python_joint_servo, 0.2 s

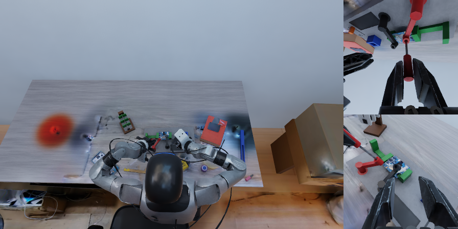R joints -46 -56 50 -32 71 33 -21, 299 -21 111, 61 60 -52, 73 -68 7, 32. L joints -37 67 -19 -34 60 -55 -49, 276 93 123, 58 -39 -71, 43 89 -14, 12. Camera -99 -28 1049, 50 3 -87, 2 -100 -2
right.servo_j([-0.800, -0.980, 0.869, -0.550, 1.237, 0.572, -0.369])
right.gripper.move(0.032)
left.servo_j([-0.651, 1.163, -0.328, -0.588, 1.049, -0.962, -0.862])
left.gripper.move(0.012)

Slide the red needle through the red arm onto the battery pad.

left.servo_j([-0.649, 1.146, -0.335, -0.577, 1.079, -0.964, -0.849])
left.gripper.move(0.000)
